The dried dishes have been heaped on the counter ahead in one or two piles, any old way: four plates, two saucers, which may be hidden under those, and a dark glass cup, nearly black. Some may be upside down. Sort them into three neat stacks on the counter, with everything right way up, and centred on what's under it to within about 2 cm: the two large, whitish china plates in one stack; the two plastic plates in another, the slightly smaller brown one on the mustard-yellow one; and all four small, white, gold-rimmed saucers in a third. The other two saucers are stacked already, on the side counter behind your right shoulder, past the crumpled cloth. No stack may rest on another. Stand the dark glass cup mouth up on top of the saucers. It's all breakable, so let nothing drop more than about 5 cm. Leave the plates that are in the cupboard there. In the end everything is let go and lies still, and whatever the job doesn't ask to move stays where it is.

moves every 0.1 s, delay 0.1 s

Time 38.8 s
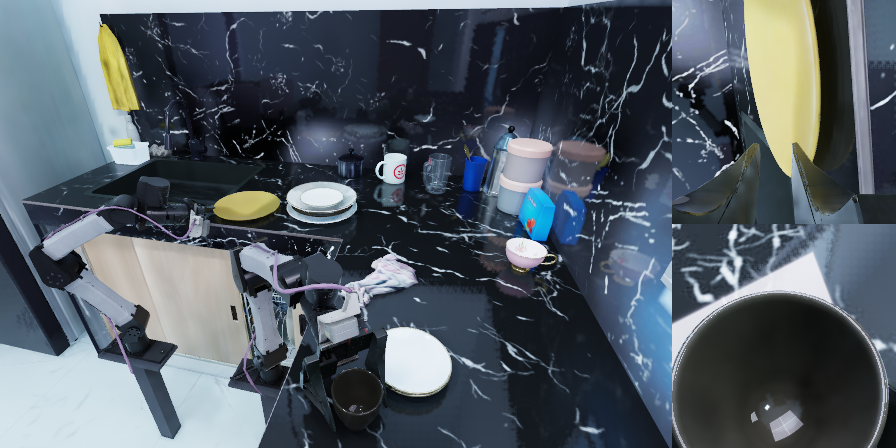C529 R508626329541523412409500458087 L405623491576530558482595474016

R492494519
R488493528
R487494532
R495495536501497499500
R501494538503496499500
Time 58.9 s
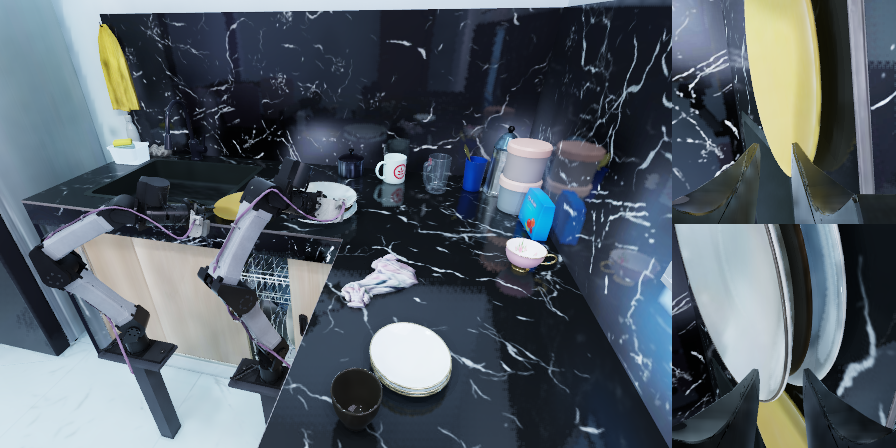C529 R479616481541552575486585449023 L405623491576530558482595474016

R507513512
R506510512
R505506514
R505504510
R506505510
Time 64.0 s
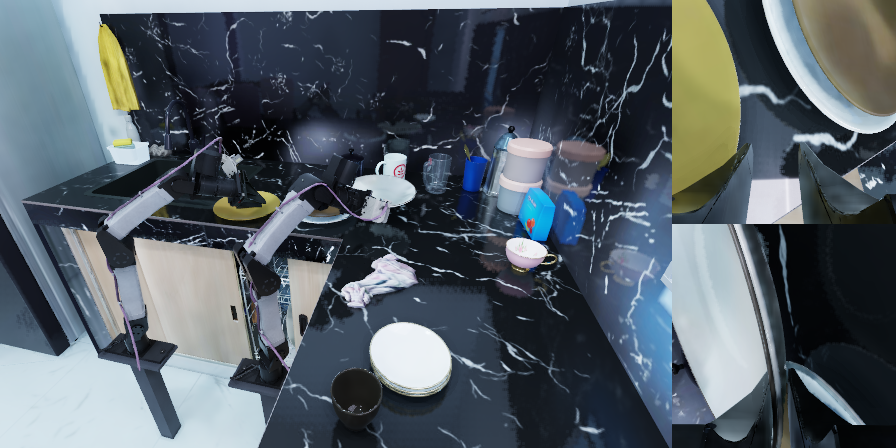C529 R523618487566550556470586458007 L441620503575537555561430463025

R537489491505508495495 L531494509458481471500
R521489495506504493495 L532498510469486478500
R509492500507501492495 L533502510480490485500
R498496503506499494495 L523503507489495491500
R491489501506499493495 L513501504495497495500
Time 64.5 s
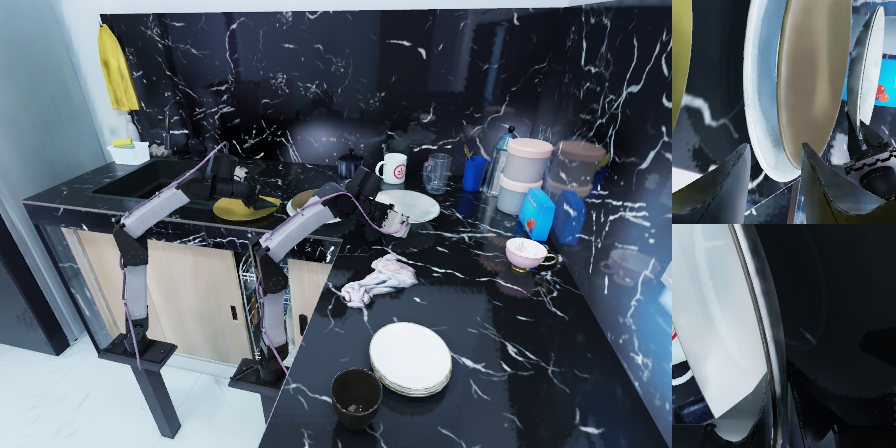C529 R538629484569555547463583458007 L453621506575539554542409507026

R490482500506499493495 L506497500498499497500
R491488500503498497495 L504498500
R495495502501498499495 L504499500
R497503503499498501495 L504499500
R497502503 L504499500
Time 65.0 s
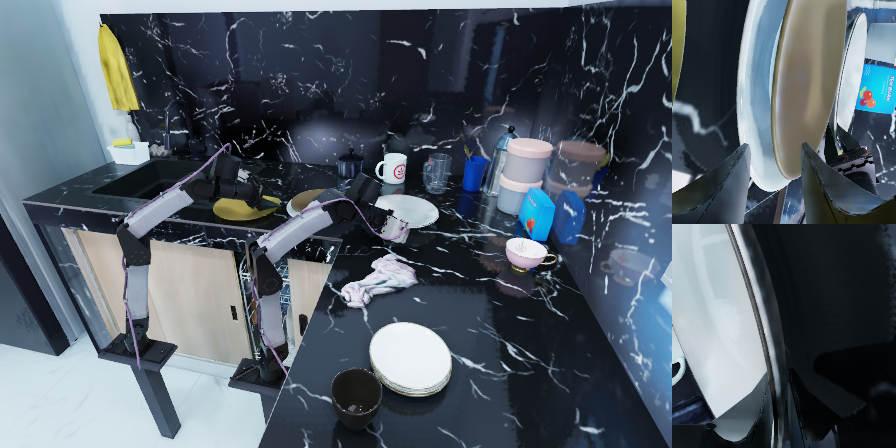C529 R537632484569555547463583458007 L454621507575538554539409511026

R497502503 L504499500
R497501504 L504499500
R497502504 L504499500
R497501504 L503499500
R497502504 L503499500
R497501504
R497502504
R497501504
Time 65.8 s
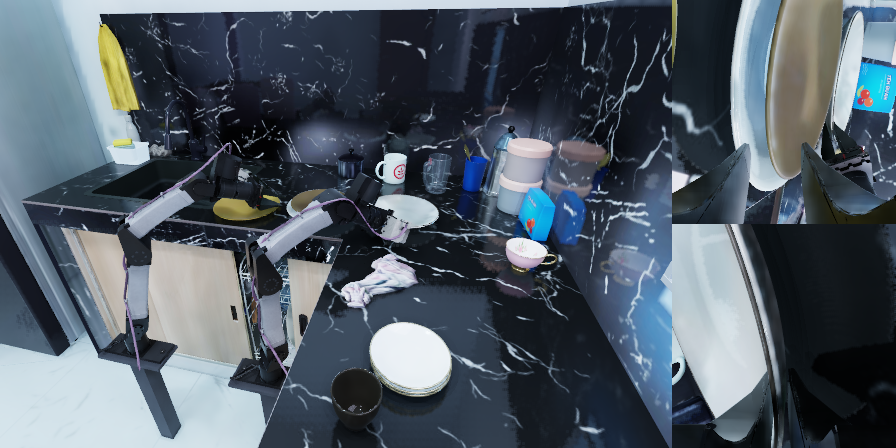C529 R537632484569555547463583458007 L455621507576537554538408510026

R497501504
R497501504
R497501504
R497501504
R498501503
R499501502
R499501502
R499501502
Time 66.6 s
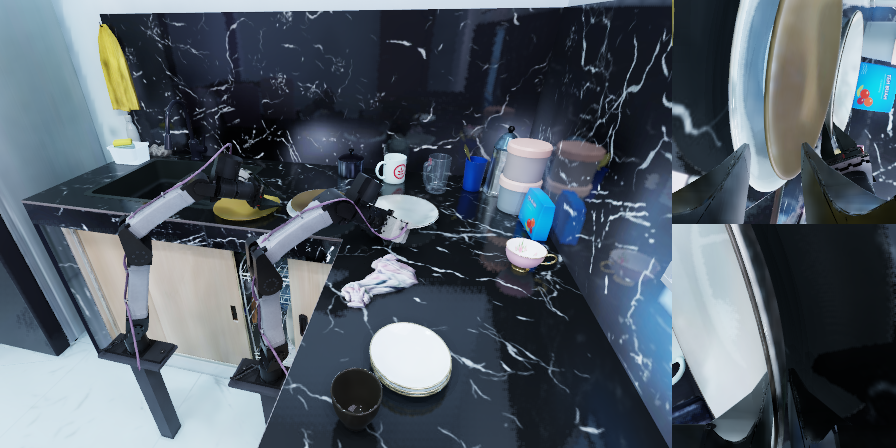C529 R537632484569555547463583458007 L455621507576537554538408510026

R500501502
R499501502
R499501502
hold
R500501502
R500501502
hold
R500501502500499500514 L511504502
R500501502500499500513 L522508504
R500501502500499500510 L522515504
R502500502 L516521504
R502500502 L511513504
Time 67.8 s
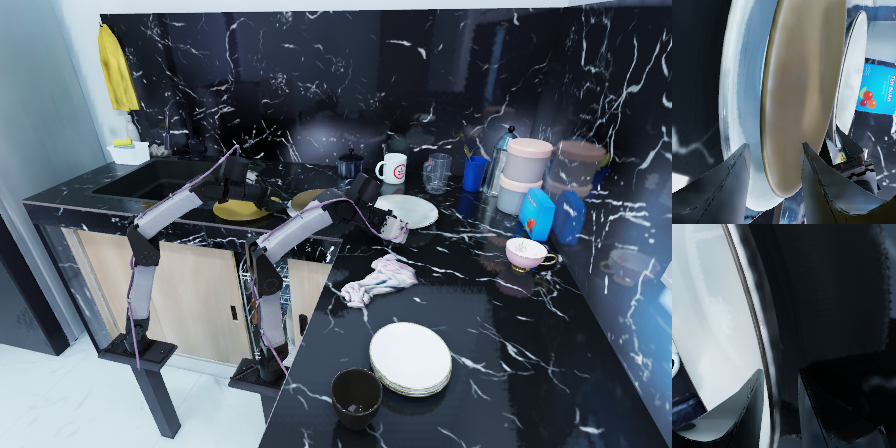C529 R536632484568556548463582456018 L461623508576537554538408509026

R502500502 L509513503
R499496497 L512512503
R495492492 L515511504
R491487488 L511505504
R490482485 L507502503
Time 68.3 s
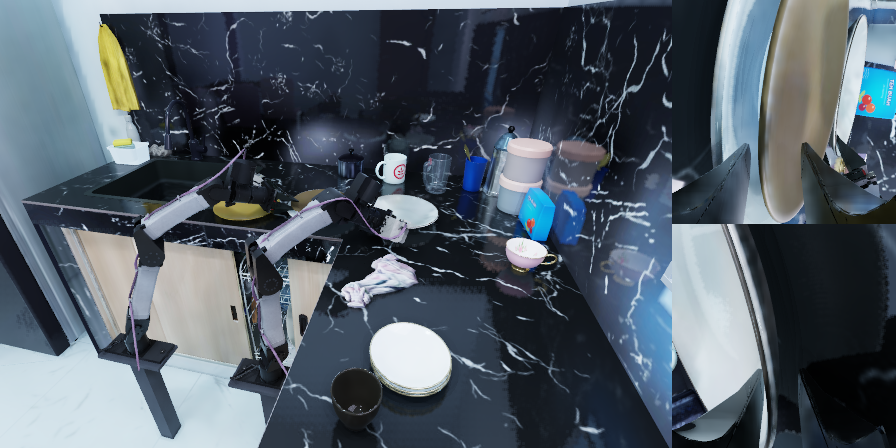C529 R535632484567557548463581455018 L465625509576536554537408509026

R493482487502501498500 L503502501499500501474
R497483491502501496500 L501501501499500501474
R498483495503501495500 L500501500499500501489
R499484496503502496500 L500502500
R499484496503502496500 L501504500
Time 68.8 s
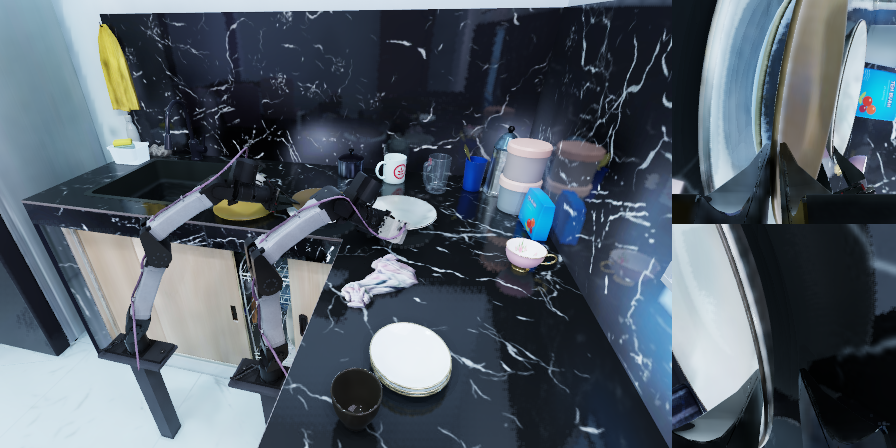C529 R533632481565559548461580454019 L467625509576537554538408510004

R499484496503502496500 L501504500
R494477489503502496500 L500494500501500496497
R489469483503502496500 L498485500502499492497
R492471485504502495500 L495478499503499489497
R498476492504502494500 L487467495503499487498
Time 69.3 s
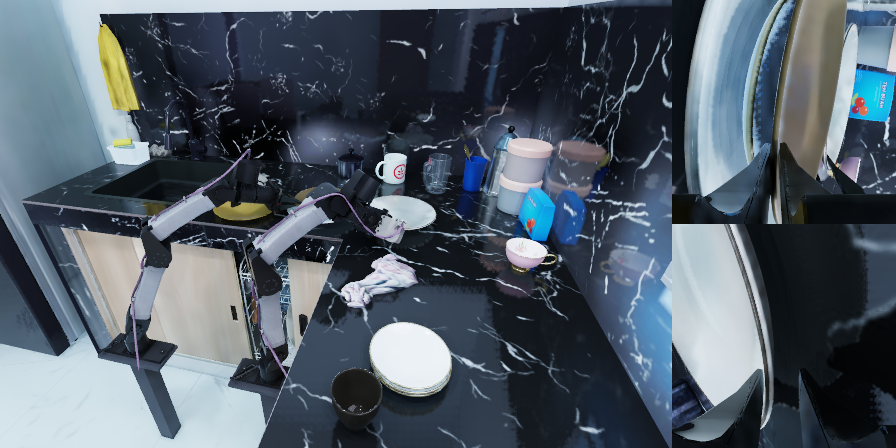C529 R531629478564560547460579453019 L469625511577534555535407509004

R500484496504502496500 L483465493503499489498
R500485497504502496500 L482462493503499488498
R500485497504502496500 L484465494503500489498
R500485496504502496500 L486471495502500490498
R500485496503502496500 L488478495501500493498
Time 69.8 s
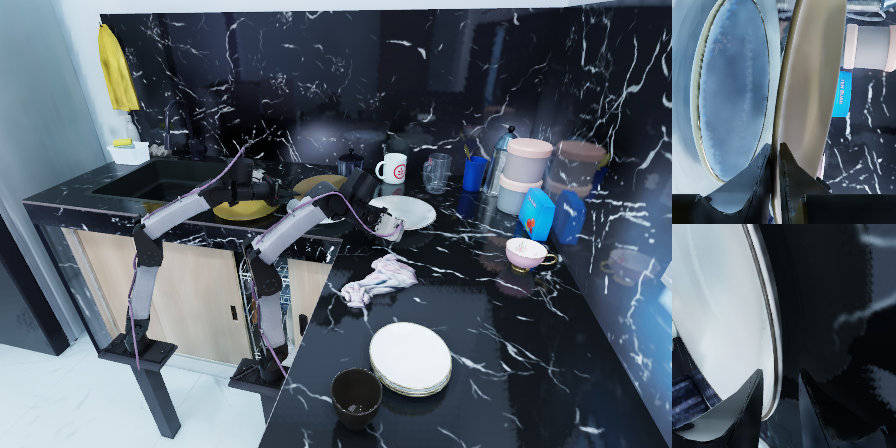C529 R530628478565560548461579453019 L468617510580521556522403505004

R500485496503502496500 L488481495500500495498
R500485496503502495500 L488482495500500496498
R501486497504502496500 L489484496501500496498
R501486497504503496500 L490487496501500496498
R501486497504503496500 L491490497501500496498
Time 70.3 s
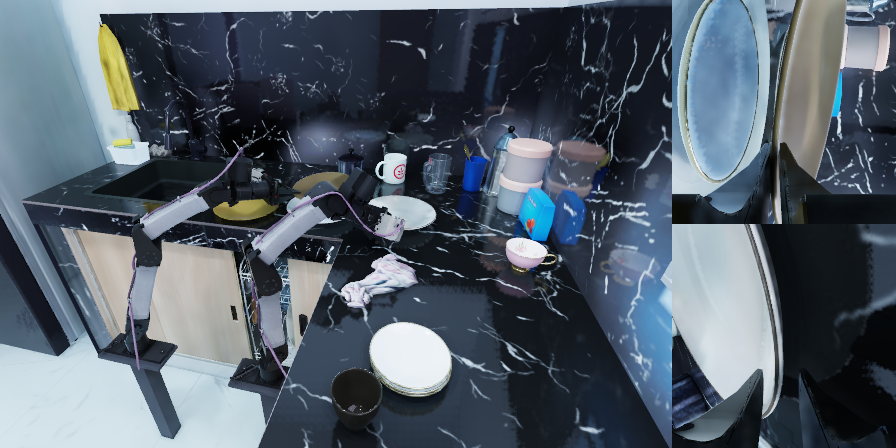C529 R530628478564560548462580453019 L468615510580519557520402505004

R501486497503503496500 L492494497500500496498
R501486497503503496500 L492495497500500497498
R501486497504503496500 L490491496501500497498
R501486497504503496500 L488486495501500496498
R501486497504503496500 L487484495501500496498
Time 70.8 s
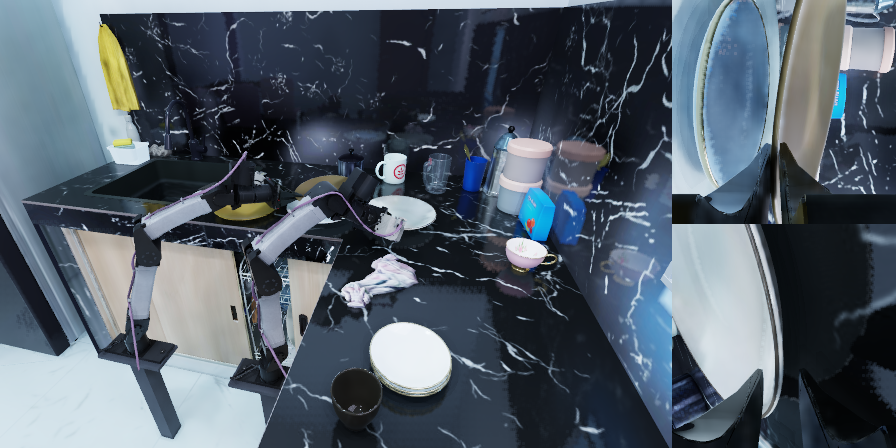C529 R530628478564559548462580453019 L470619511580520556520402505004

R501486497503503496500 L487482495501500496498
R501486497503503496500 L487482495501500496498
R501486497504503496500 L487482495501500496498
R501486497504503496500 L487482495501500496498
R501486497504503496500 L487482495501500496498
R501486497503503496500 L487482495501500496498
R501486497503503496500 L489484495501500496498
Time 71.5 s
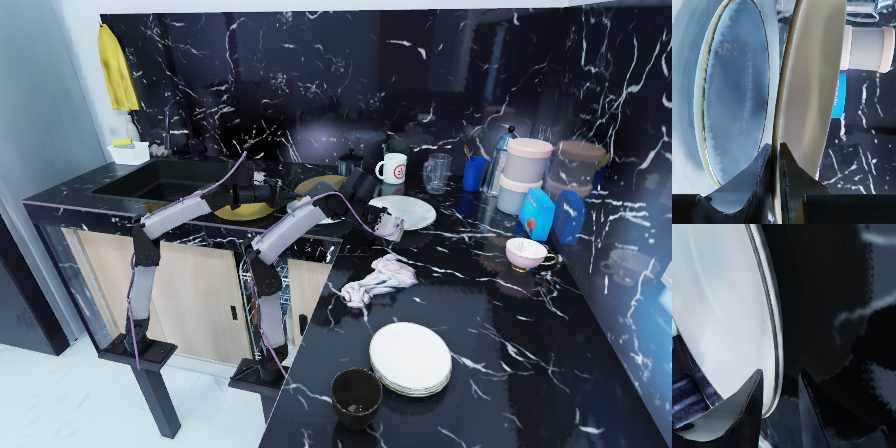C529 R530628478564559548462580453019 L469618510580519557520402505004

R501486497504503496500 L493490497
R501486497504503496500
R501486497504502496500 L502507502
R501486497503503496500 L503508502
R501486497503503496500 L503505502
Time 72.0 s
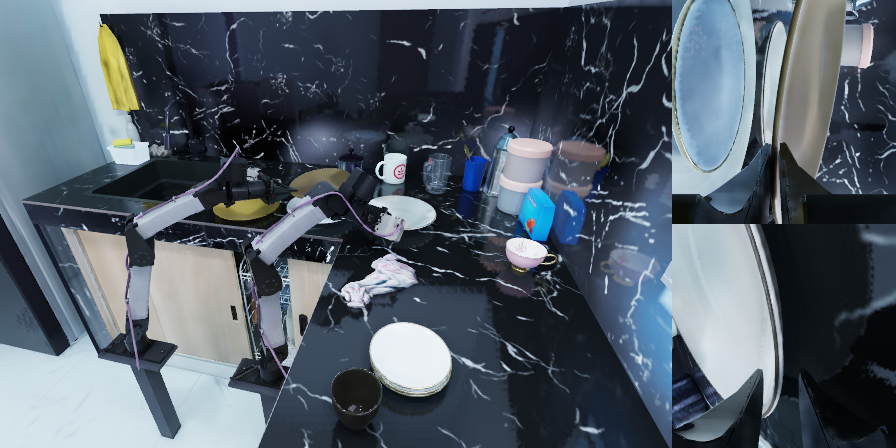C529 R530628478564559548462580453019 L466613509581515557516401504004

R501486497503503496500 L503504501
R501486497504503496500 L503504501
R501486497504503496500 L503504502
R500487497504502496500 L502504502
R500487497503502496500 L502504502
R500488497503502497500 L503504501
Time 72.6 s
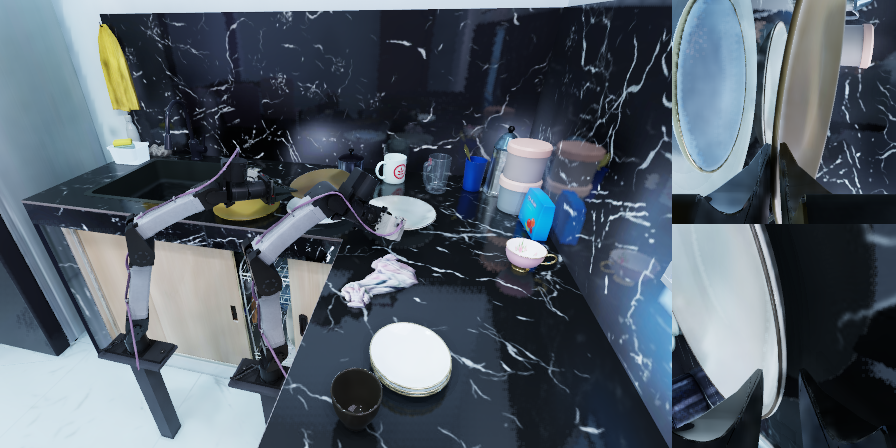C529 R530627478565559548462580453019 L466613509581515557516401504004

R500488496503503497500 L503504501
R500488496503503497500 L503504501
R500488496503503497500 L502504501
R500488496503503497500 L503504502
R499488497503502497500 L502504502
R499489497503502497500 L502504502
R499489497503502497500 L503504501
R499489497503502497500 L503504501
R499489497503502497500 L503504501
R496484494503502497500 L490505505499499502498
R492481492502502498500 L477507508499497502498
R477477495501499499500 L449507510498494504498
R466477501501495500500 L424502515498491503498
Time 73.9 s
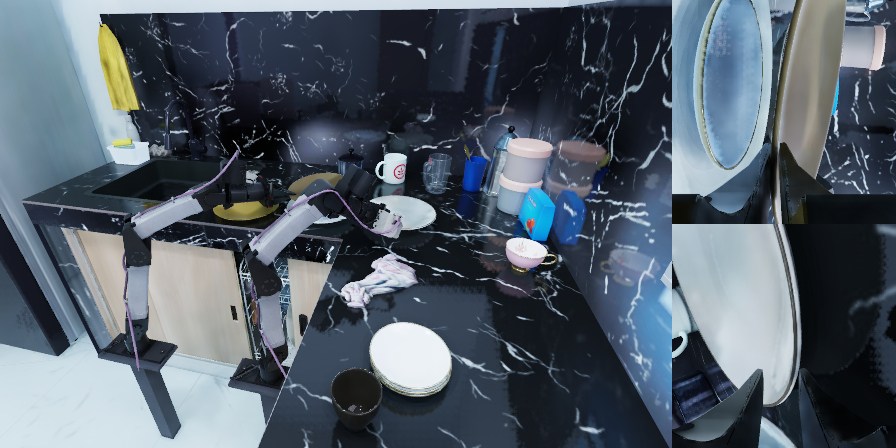C529 R528623476567557548463582455019 L463617509580519557520402506004

R448486516500488501500 L410496512498490503498
R432494530499482502500 L407497507498490503498
R421500530498479503500 L413503499497491504498
R419501523498479503500 L419512496496491506498
R427505513497482503506 L425516492495492507498
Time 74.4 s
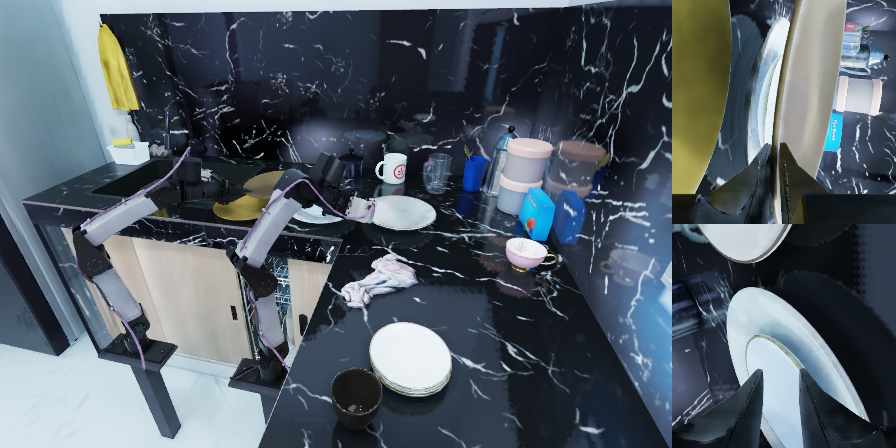C529 R502617484553557562473581448019 L424616513568524570522403512004

R435510509496483503506 L427515489496492507498
R463519513496490503500 L444512488497494505498
R486525519496495502500 L461510490498497504498
R501522516495500502500 L483511496498500504498
R504518510495502502500 L497515502497501505498
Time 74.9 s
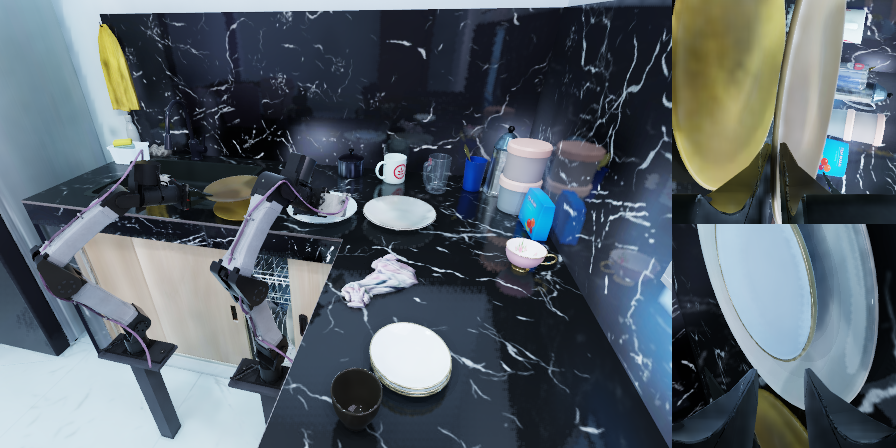C529 R481619489539558572484581444024 L396616507557528577523404518004

R504512505496502502500 L505515504497502505498
R504511504496502502500 L505514504497502505498
R503510504497501501500 L505513504497502505498
R503510504497501501500 L505513504497502504498
R503510504497501501500 L505512505497502504498
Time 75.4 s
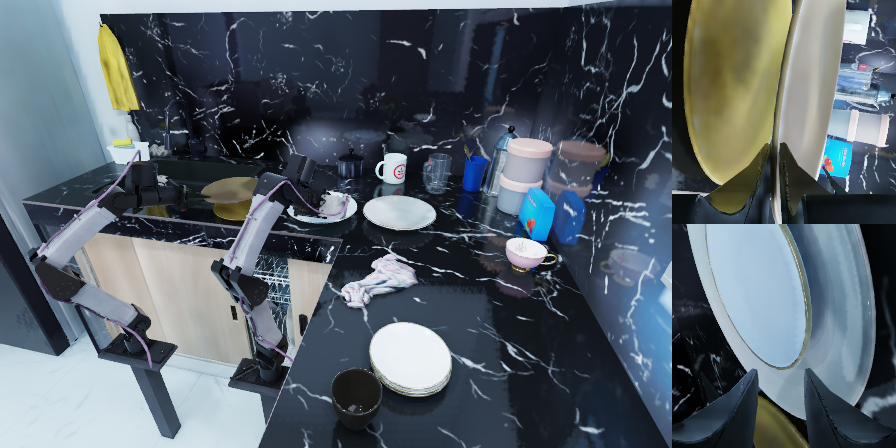C529 R481620490539559571483580443024 L395617507557529577524405518004

R503509503497501501500 L505511505497501504498
R503508503497501501500 L505511505498501504498
R503508503497501501500 L505511506498501504498
R503508504497501501500 L505511505498501504498
R503508504497501501500 L505511505498501504498
R503508503497501501500 L505511506498501504498
R502508503497501501500 L505510505498501504498
R502508504497501501500 L505510505498501504498
R502508504 L505510506498501504498
R502508504 L505510505498501504498
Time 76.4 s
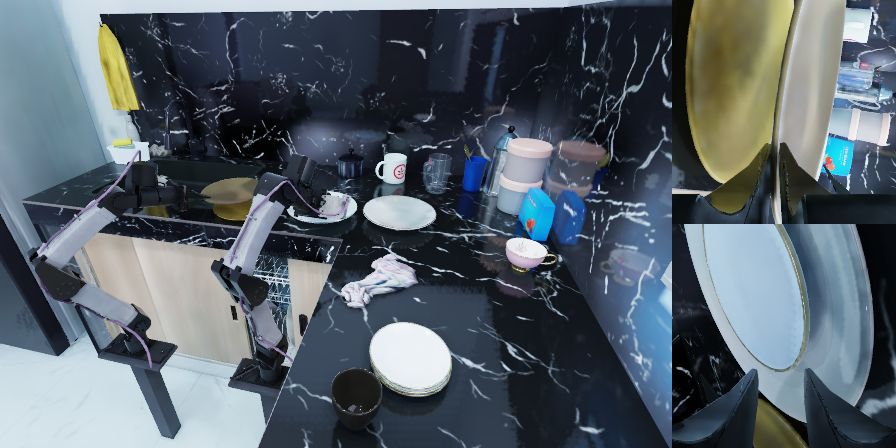C529 R481620490539559571482580443024 L395618506558530576524405519004

R504514507 L505518506496501506498
R506520511 L505525507494501509498
R507524513497500501500 L505531508492501511498
R506523512 L505532509492501511498
R503520509 L504527508495501508498
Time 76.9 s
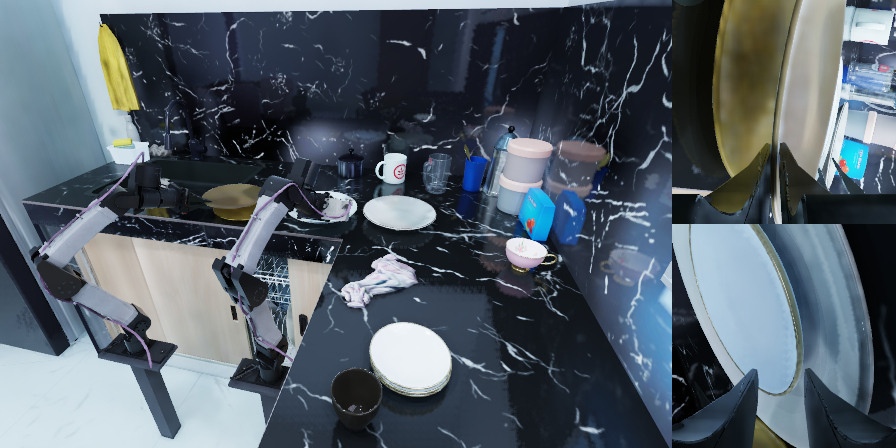C529 R483625494539560570482579442024 L395622507556536575529407523004

R501518506 L503524507497501506498
R501515507 L503520506497500505498
R502512508 L502512505499500504498
R503513510 L501506504500501502524
R504514511 L502506503499501502524
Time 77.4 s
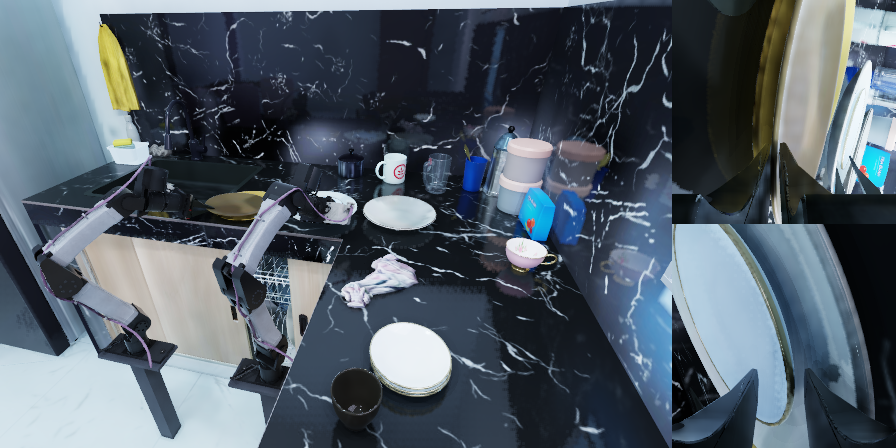C529 R484629497539559571483580442024 L396628507554541573533409526006

R503513508497501501500 L502507503499501503524
R503511506497501501500 L502508504499501503508
R503511505496501501476 L502509504499501503500
R503511505496501501476 L502509504499501503500
R503511505497501501491 L502509504499501503500
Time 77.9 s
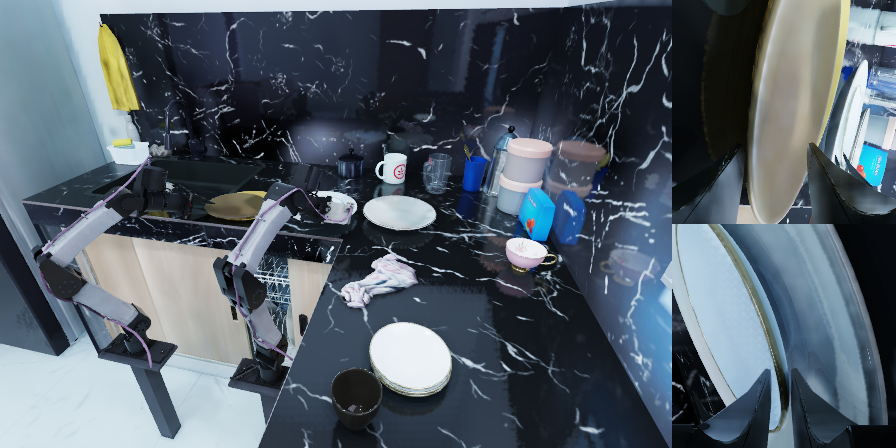C529 R484629499539559571482580443009 L396627507555540573533409526033

R503511505496500501493 L502510504498501503500
R503511504496500501493 L502510504498501504500
R503511504496500501493 L502510504498500504500
R502506504498500500493 L502510504498500504505
R502502504499500500493 L502510504498501503505
R501491502502500499493 L495508499498501504506
R501480501506500498493 L488507495498501504500
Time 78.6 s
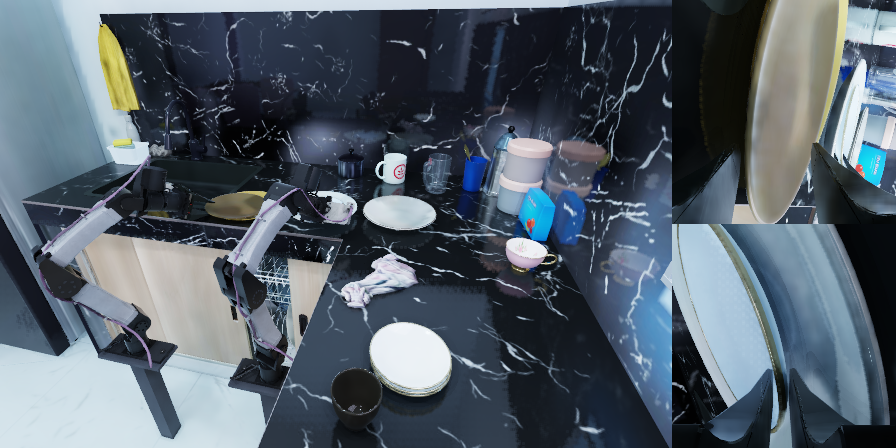C529 R484629499539558571482581443008 L396627507555540574532409526038

R500470499509500497493 L481504491503504509507
R499465498511500497494 L480501490508508514506
R498461497512500497494 L481500489514513523510
R498461497513499497494 L483496489518517529507
R498470499510499498494 L489494493516514522500
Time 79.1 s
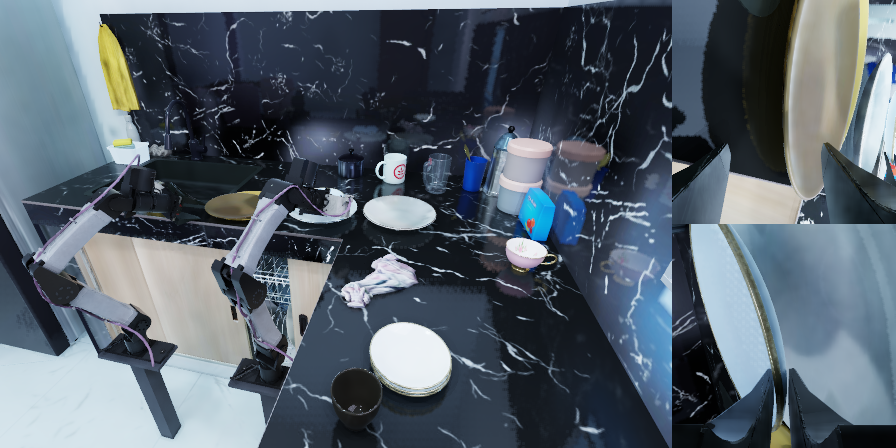C529 R484620498542550576486586451007 L387627503552543574546413518050

R498481501506499499494 L496496498511510514500
R499494504504499500494 L500502502504506509500
R501504507503499501494 L501502503502504506500
R501506507 L501501503501503504500
R498506503 L502501503500502503500
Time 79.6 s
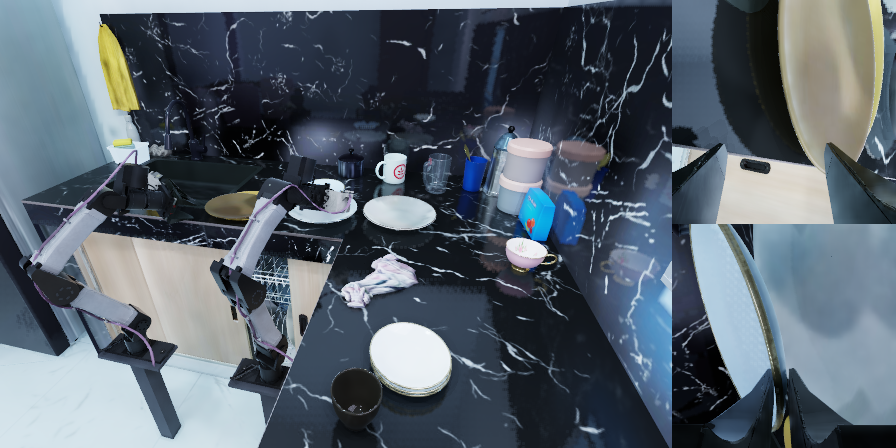C529 R485616499543545578487589456007 L385626501553541574558419503052

R497499501 L502501503499502503500
R497497500 L502501503
R497496500 L502501503
R497496500 L502501504
R497496500 L502501504
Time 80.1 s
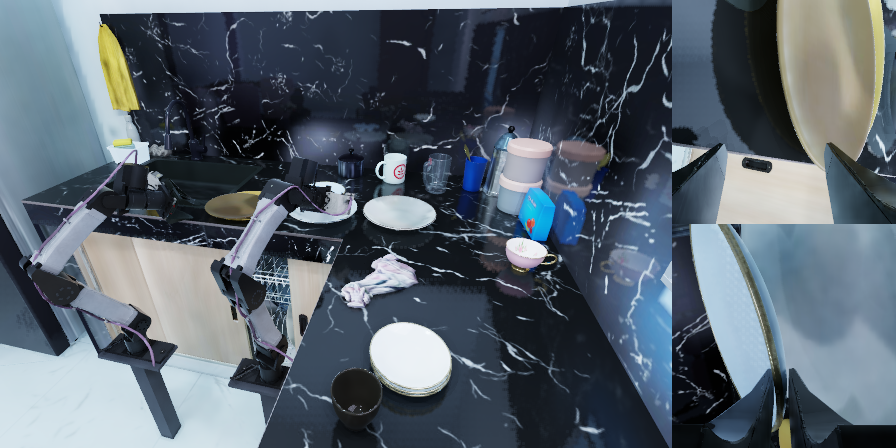C529 R485618499543546578486588455007 L385626501554541574558419503052

R497496500503499500494 L502501504
R496496500503499500494 L502501504
R496496500 L502502504
R497497499 L502502504
R498497500 L502501503
R498497500 L502501502
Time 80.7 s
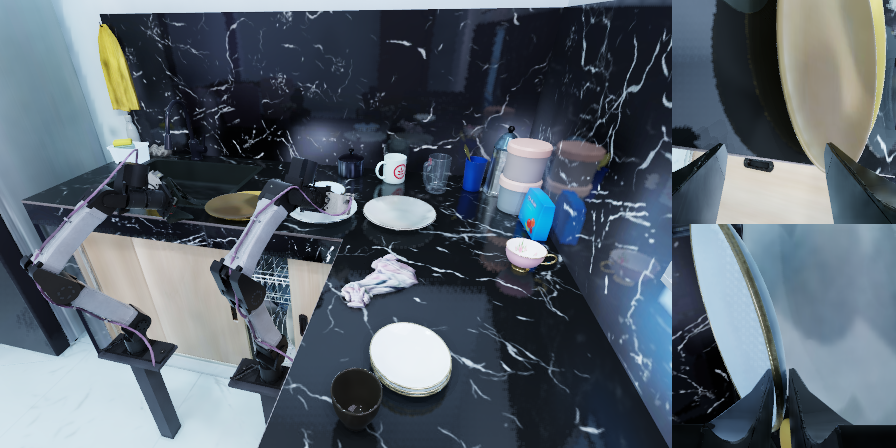C529 R485617499543545578486589456007 L385626502554542573559419503052

R498497500 L501500502
R498496500
R497497500 L501501502
R497497500 L501501502
R498497500 L501501502
R498497500 L501501502
R498496500 L501501502
R498496500
R498496500
R498496500
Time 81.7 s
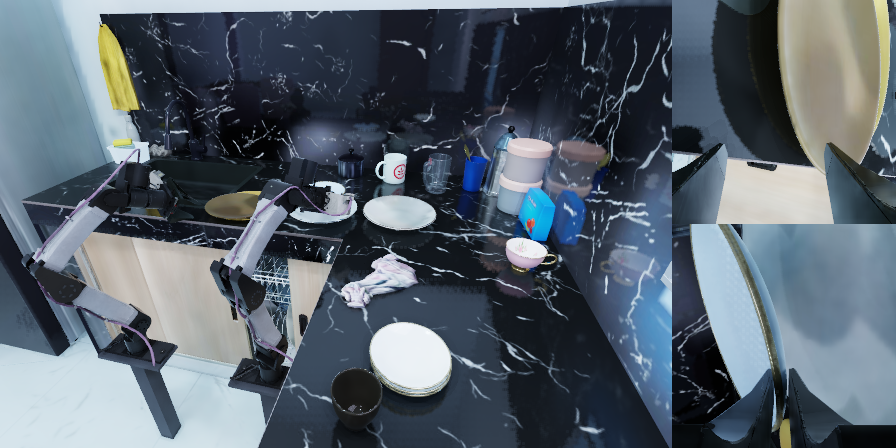C529 R485618499543545578486589456007 L385626502554543573560420503052

R498496500
R498497499
R498498499
R498500500
hold
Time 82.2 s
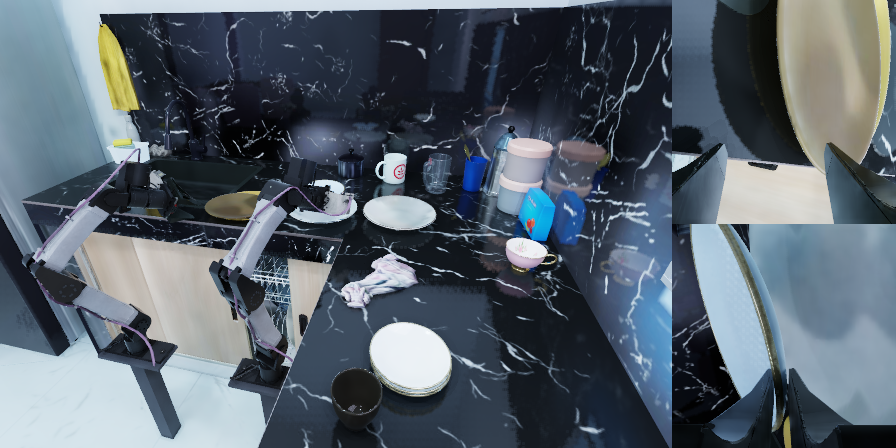C529 R485616499543544579487589457007 L385626502554543572560420503052

hold
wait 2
R510498495500503500494 L503501500509512512508
R521496490500507500494 L507502500518525524508
R543492476499516500494 L511504500526536533512
R558489464498522500494 L512507499530542537508
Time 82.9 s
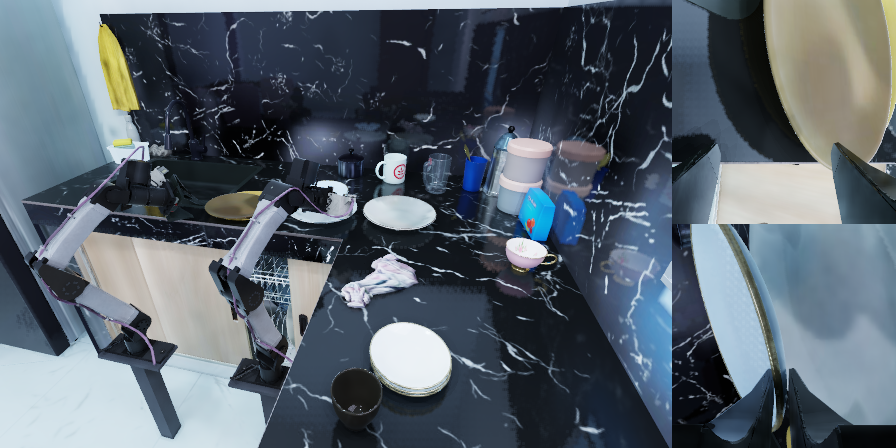C529 R489617496546544577484589458007 L386626503557544569569429488061

R566487455499526500494 L511511499534544536512
R567490451499527499494 L509511499536545534508
R561495445498527500494 L508513500536543530513
R557498441498526500494 L510515502535541528509
R551499435498526500494 L512514505526530520505
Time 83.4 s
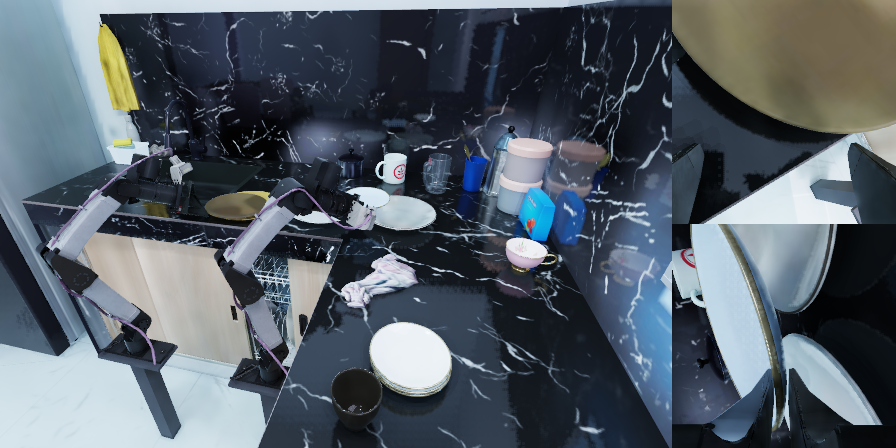C529 R515613475572545552468589468007 L390629503570547554569476431080

R546499431498526500494 L516513508517520513500
R538498427498526500494 L519513509508511507500
R533499424498525500494 L521514508502507505500
R525499420498525501494 L520513508499504503500
R520499419498525501494 L519510510
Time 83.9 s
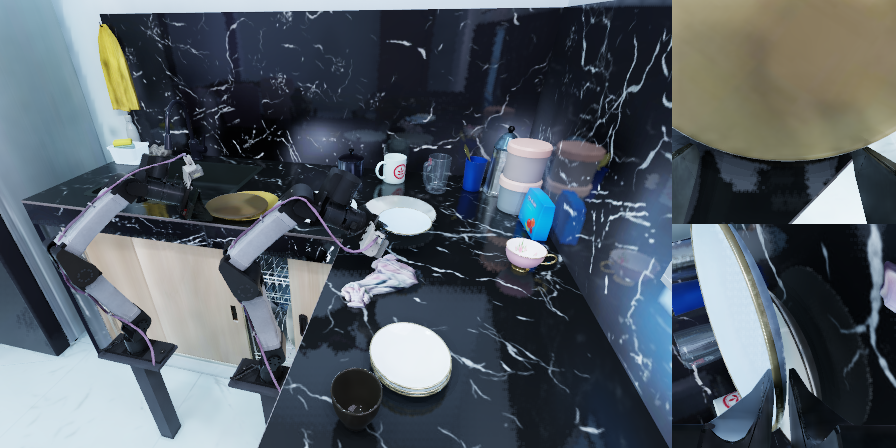C529 R533613442587546518456589484007 L395631506574547547554499416082

R511499418498525501494 L519505510
R505500417498525501494 L519504509
R496500416498525502494 L517504509
R490500416498525502494 L515504508
R482502418498525503494 L509503505
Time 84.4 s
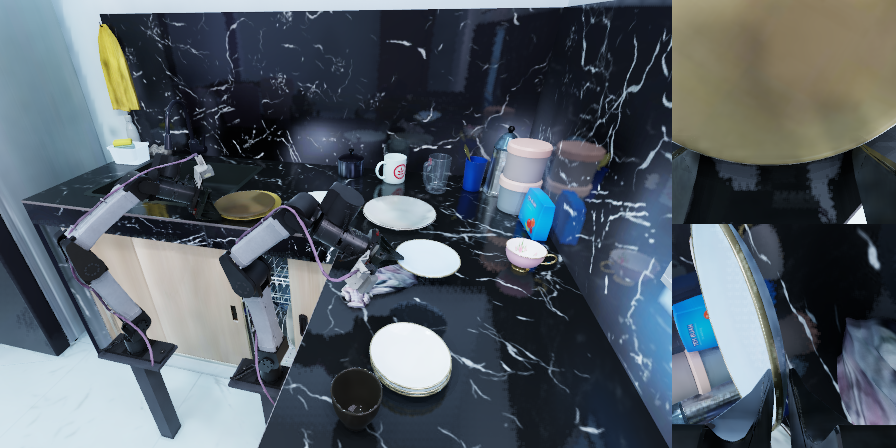C529 R534613405586547481452588503007 L401632509575548545552500414082

R476504420499525503494 L505503502
R470507424499524504494 L493499495500498499500
R466509426500524505494 L484495489501499498500
R471510443501518505494 L477481483506499489500
R478509458501513504494 L472469479511499481500
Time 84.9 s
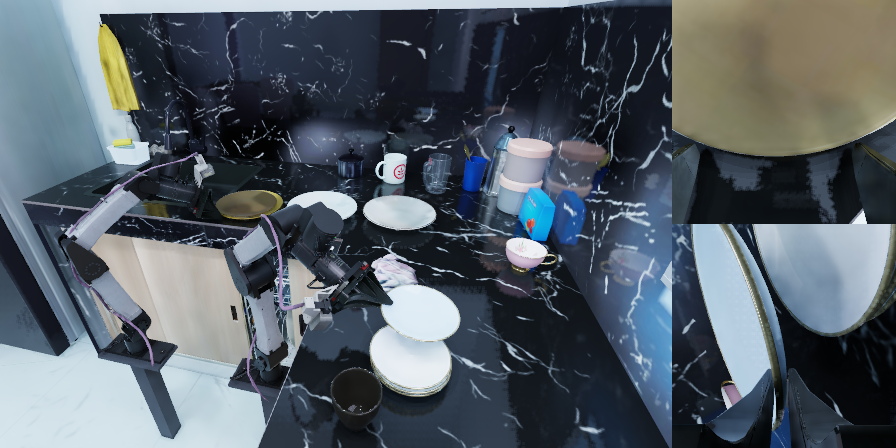C529 R522615372571550450454586522007 L400631509575546547553500415082

R489505478500506503494 L474459477515501474500
R496502491 L477460475515503471500
R500502496 L486475479508505477500
R500502497 L493491482502506483500
R501501496 L501504490497506491500
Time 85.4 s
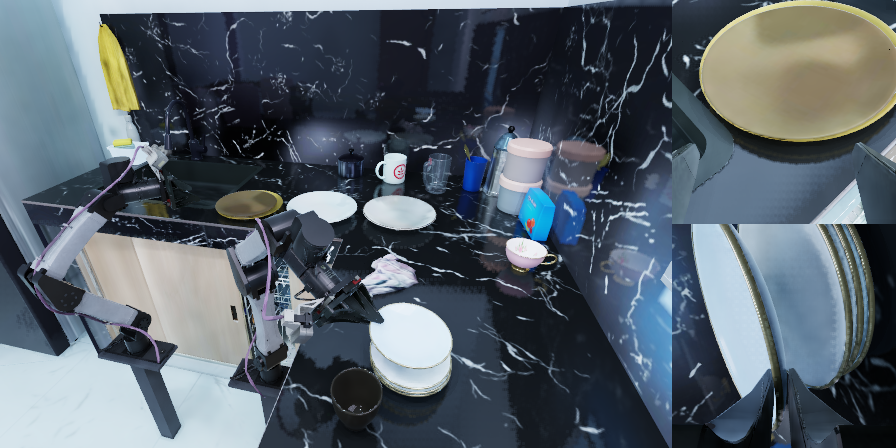C529 R517617365565552445455585527007 L387609502582501557557507418082

R501501496 L505512496493505496500
R501501496 L506513499493504498500
R501501497 L505512501495502499500
R500501497 L504512502495501499500
R500501497 L503511503496501500500
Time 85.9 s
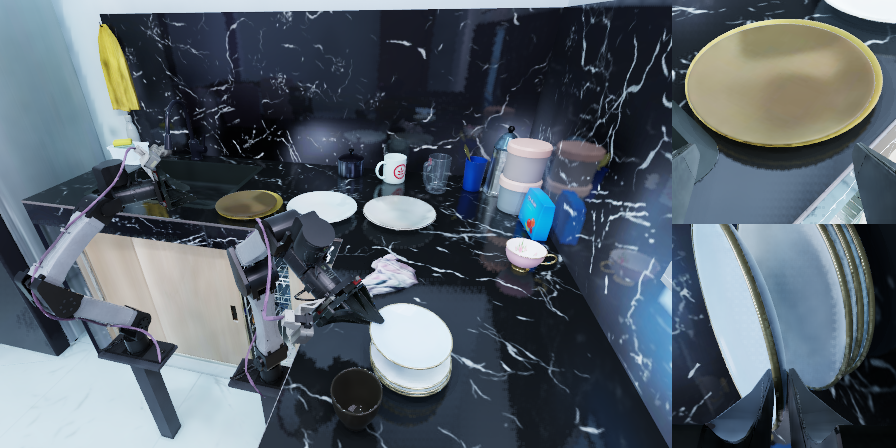C529 R517617365565552445455585527007 L387609500584497554554503416082

R500501497 L503510503496501500500
R500501497 L503510503497501500500
R500501498 L503510503497501500500
R500501498 L503510503496501500500
R500501498 L503510503496500500500
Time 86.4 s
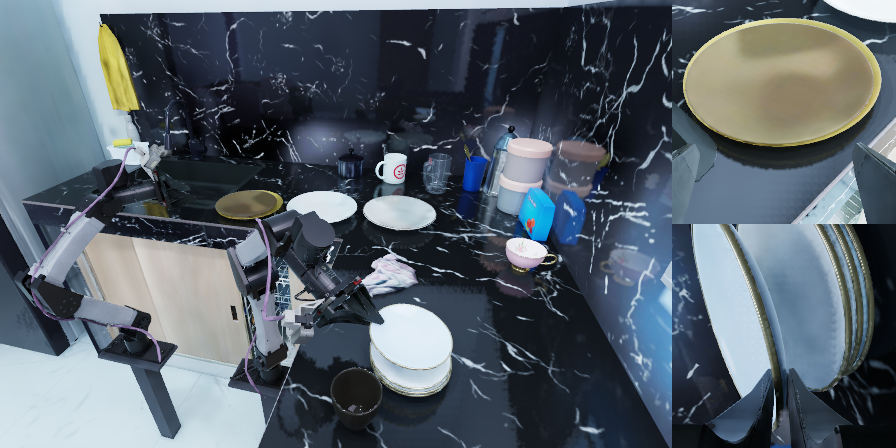C529 R517617365565552445454585527007 L387609499585497553553503415082

R500501498 L503510503496500500500
R500501498 L503510503497500500500
R500500498 L503510503497500500500
L503510503497500500500
L503510503496500500500
L503510503496500499500
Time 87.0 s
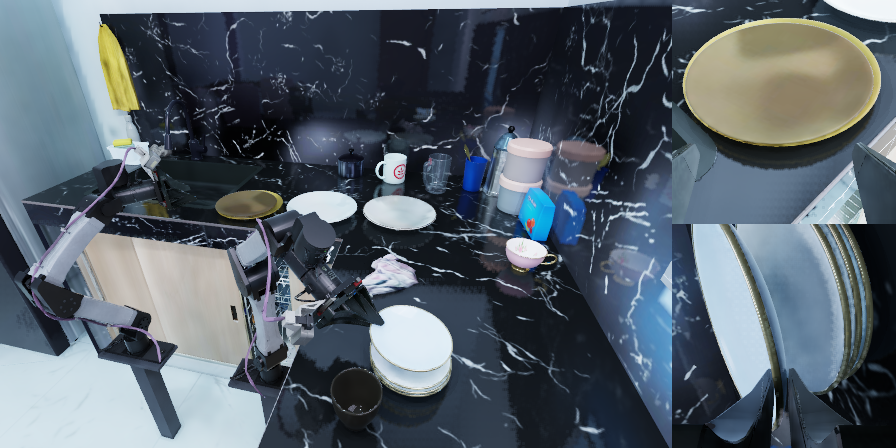C529 R517617364565553445453585526007 L387609500585498553553502415082

L502508502497500499500
L502508502
L502506501
L502506502
L502506502
R504506498 L502506502
R507512496 L502506501
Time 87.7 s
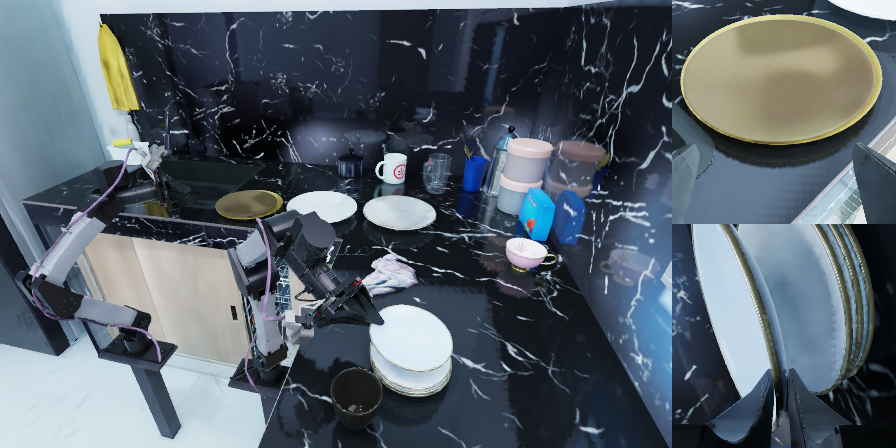C529 R517617364565553445454585526007 L387610500585498553553501415082

R509519495 L502506501
R506521498 L502506501
R501514502 L502507502
R498508506 L502507502
R497505507 L502505501
